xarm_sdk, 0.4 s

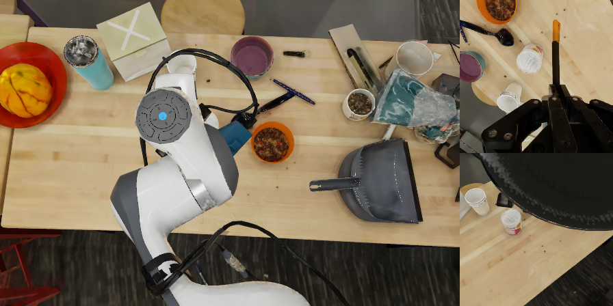R 529 235 313, 20 2 -98, -70 70 -13, 9. Camera 303 148 1130, 22 0 -98, -1 -100 0
arm.set_servo_cartesian([528.9, 235.3, 312.7, -172.4, 8.9, -133.5])
arm.set_gripper_position(83)

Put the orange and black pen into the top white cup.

arm.set_servo_cartesian([668.4, 262.1, 318.9, -176.5, 31.1, -142.4])
arm.set_gripper_position(0)
